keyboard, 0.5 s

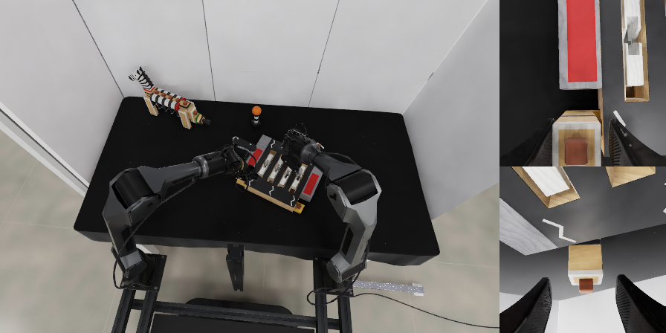R 243 836 553, 49 77 41, -64 0 77, 50. L -8 850 467, 19 92 33, 87 0 -49, 39. Camera 922, 2 87 50, 100 -2 0

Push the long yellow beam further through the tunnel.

L> x1
